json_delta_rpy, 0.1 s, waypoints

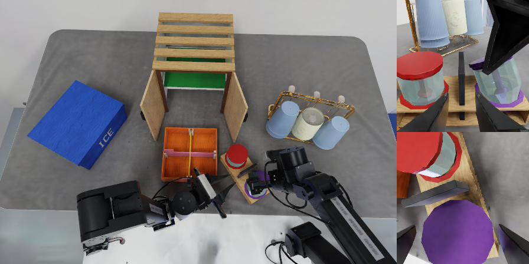R 182 -196 80, 25 34 -91, 23 -93 -29, 84. L 177 -98 78, 53 -83 -18, -85 -53 -1, 27. Camera 1 1 855, 40 0 -92, 2 -100 1

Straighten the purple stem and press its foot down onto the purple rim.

{"right": {"position": {"x": 3.3, "y": -1.1, "z": 0.2}, "rotation": {"roll": -0.4, "pitch": -0.7, "yaw": -0.4}, "grip": 0.44}, "left": {"position": {"x": 0.2, "y": 0.0, "z": -0.1}, "rotation": {"roll": -0.3, "pitch": 0.3, "yaw": -0.1}, "grip": 0.29}}
